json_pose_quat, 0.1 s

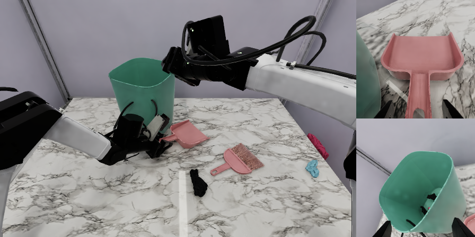R 444 12 324, 79 50 -35, 25 -78 -57, 65. L 412 44 41, 58 -66 -47, -77 -64 -5, 53. Camera -90 -1 568, 77 -1 -64, 0 -100 1
{"right": {"position": [0.444, 0.012, 0.324], "rotation": [0.327, -0.822, 0.036, -0.464], "gripper": 0.065}, "left": {"position": [0.412, 0.044, 0.041], "rotation": [0.200, 0.771, -0.375, 0.474], "gripper": 0.053}}

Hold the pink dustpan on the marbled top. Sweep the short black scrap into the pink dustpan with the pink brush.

{"right": {"position": [0.420, -0.021, 0.297], "rotation": [0.274, -0.858, 0.115, -0.418], "gripper": 0.066}, "left": {"position": [0.411, 0.042, 0.041], "rotation": [0.202, 0.769, -0.379, 0.473], "gripper": 0.052}}
